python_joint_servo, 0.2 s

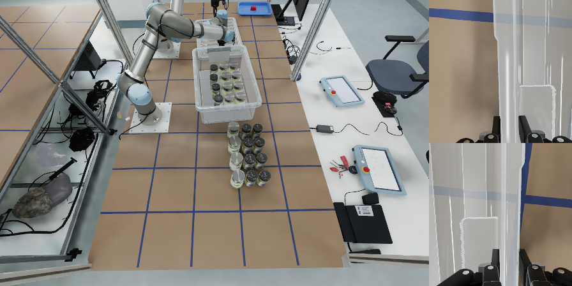R joints 133 -41 67 -116 -91 37, 483 246 28, 0 -1 -100, 10 -100 1, 23. L joints -33 -119 -104 -47 90 51, 433 802 28, 0 1 -100, 9 -100 -1, 23. Camera 427 -1133 997, -1 50 -87, 100 -1 -2
right.servo_j([2.316, -0.720, 1.169, -2.033, -1.589, 0.653])
right.gripper.move(0.023)
left.servo_j([-0.577, -2.072, -1.807, -0.823, 1.572, 0.891])
left.gripper.move(0.023)

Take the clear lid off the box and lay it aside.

right.servo_j([2.316, -0.719, 1.171, -2.040, -1.587, 0.653])
right.gripper.move(0.004)
left.servo_j([-0.576, -2.073, -1.808, -0.825, 1.570, 0.892])
left.gripper.move(0.004)
